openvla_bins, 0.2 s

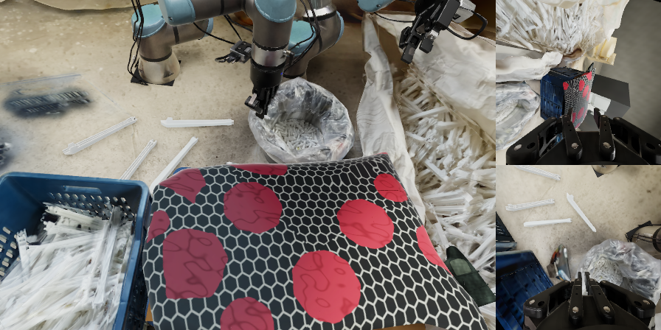R 36 -137 827, -5 55 84, 57 -67 47, 10. L 354 -238 678, -40 90 -18, 22 -10 -97, 49. Camera 842, 6 -54 -84

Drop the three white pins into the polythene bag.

155 121 140 126 147 159 0 128 128 128 128 128 128 141
